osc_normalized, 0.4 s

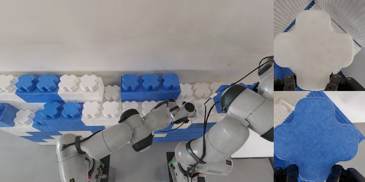R 364 -786 1172, 0 0 -100, -71 -71 0, 57. L 367 -380 774, 13 -9 -99, -69 -72 -3, 57. Camera -80 21 2019, 50 -3 -86, -2 -100 2

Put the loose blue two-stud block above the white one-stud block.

[0.000, 0.000, 0.000, 0.000, 0.000, 0.000, 0.62, 0.002, 0.000, 0.000, 0.000, 0.000, 0.000, 0.64]
